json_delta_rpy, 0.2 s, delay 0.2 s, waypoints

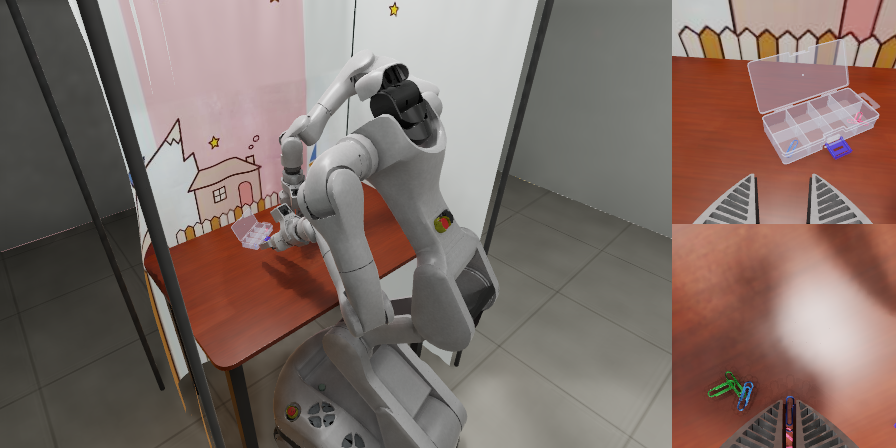R 416 -116 46, 0 0 -100, 64 76 0, 6. L 420 27 68, 78 -10 -62, -12 -99 0, 37. Base. Camera -451 792 923, 50 -66 -56, -80 -60 0

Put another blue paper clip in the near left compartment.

{"right": {"position": {"x": 43.8, "y": 58.1, "z": 10.0}, "rotation": {"roll": 0.9, "pitch": -1.5, "yaw": 4.9}, "grip": 0.00}, "left": {"position": {"x": -0.1, "y": 0.0, "z": -0.2}, "rotation": {"roll": -0.1, "pitch": -0.2, "yaw": 0.2}, "grip": 0.32}}
